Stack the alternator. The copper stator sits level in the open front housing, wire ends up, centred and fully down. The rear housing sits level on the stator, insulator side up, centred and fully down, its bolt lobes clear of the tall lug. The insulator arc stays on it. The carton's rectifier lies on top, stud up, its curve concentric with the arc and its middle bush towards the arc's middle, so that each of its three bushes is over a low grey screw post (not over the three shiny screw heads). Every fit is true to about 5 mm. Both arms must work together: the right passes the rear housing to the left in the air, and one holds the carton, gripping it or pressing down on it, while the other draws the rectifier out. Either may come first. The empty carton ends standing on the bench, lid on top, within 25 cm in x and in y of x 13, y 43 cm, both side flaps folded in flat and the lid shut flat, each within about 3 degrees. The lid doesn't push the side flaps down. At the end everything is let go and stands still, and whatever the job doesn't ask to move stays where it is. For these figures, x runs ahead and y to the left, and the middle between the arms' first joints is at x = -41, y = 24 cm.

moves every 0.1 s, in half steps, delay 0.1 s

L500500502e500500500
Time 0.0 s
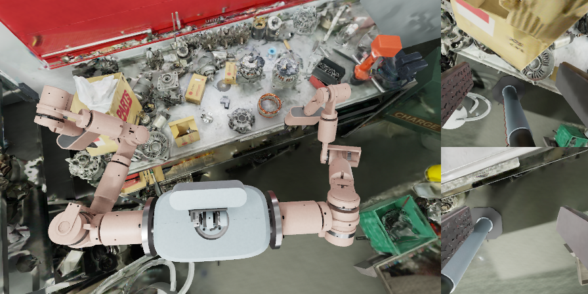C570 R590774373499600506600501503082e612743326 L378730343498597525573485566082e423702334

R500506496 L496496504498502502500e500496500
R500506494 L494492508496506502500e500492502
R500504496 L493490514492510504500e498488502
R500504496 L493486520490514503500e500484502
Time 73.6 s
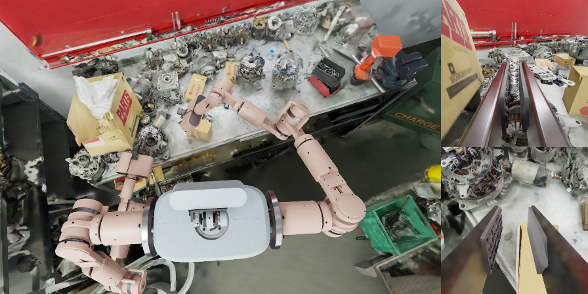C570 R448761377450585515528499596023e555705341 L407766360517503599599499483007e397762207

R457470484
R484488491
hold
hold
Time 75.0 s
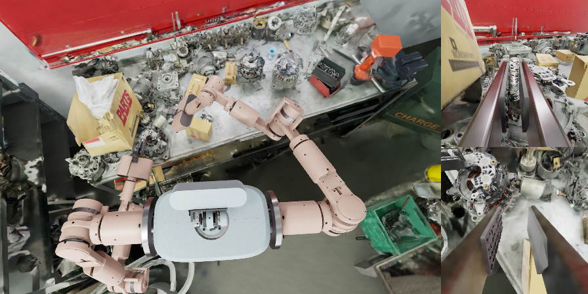C570 R442757375448584515526499597023e549701339 L405775358517504599599499483007e400762207

L500518500
L500514500
L500512502
L500506500
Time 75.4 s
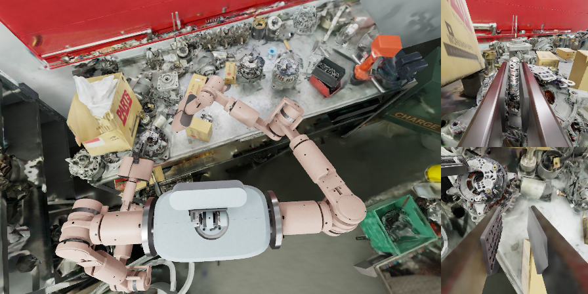C570 R442757375448584515526499597023e549701339 L405778358517503599599499483007e401762208

hold
L500500500500500500518
L500500500500500500518
L500500500500500500509
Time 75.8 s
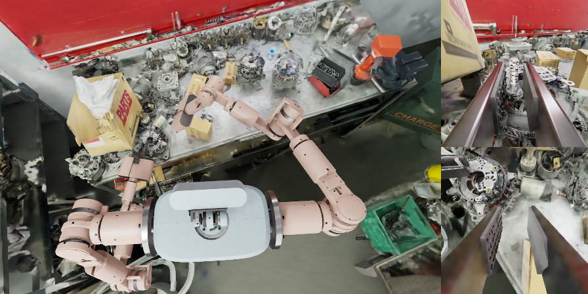C570 R442757375448584515526499597023e549701339 L405778358517503599599500483024e402762208

hold
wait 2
L500494498
L498488494
L499480490
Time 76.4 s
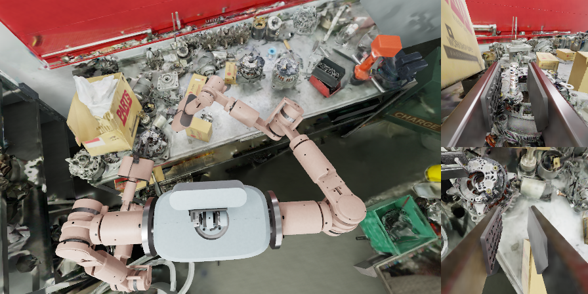C570 R442757375448584515526499597023e549701339 L405776358517502599599499483024e401762207

L499476488
L499470486
L501466486
L507460488
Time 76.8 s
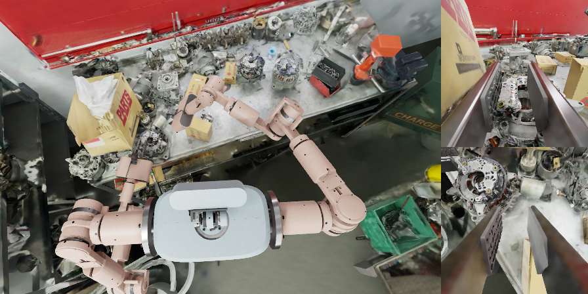C570 R442757375448584515526499597023e549701339 L405770356517502599599499483024e399760204

L512456491
L508474494
L504494496
hold
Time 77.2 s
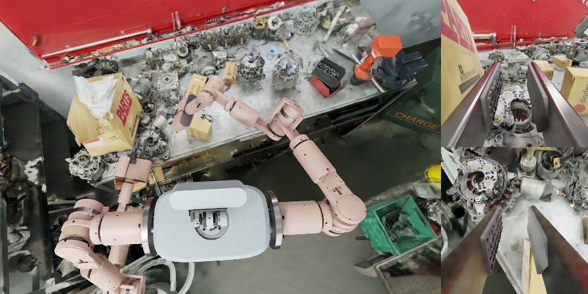C570 R442757375448584515526499597023e549701339 L407764354517502599599499483024e397758202

hold
hold
hold
hold
